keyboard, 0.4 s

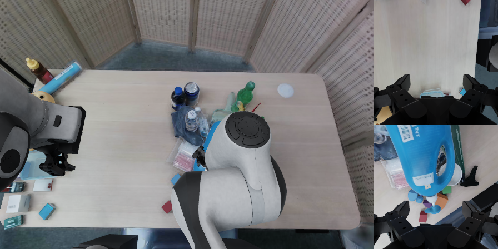R 88 643 98, -4 100 -6, 77 -1 -64, 85. L -275 555 143, 2 100 -2, -2 -2 -100, 85. Camera 854, 2 93 36, 100 -2 0

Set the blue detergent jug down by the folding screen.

R> a12 f15 s13 k1 q7
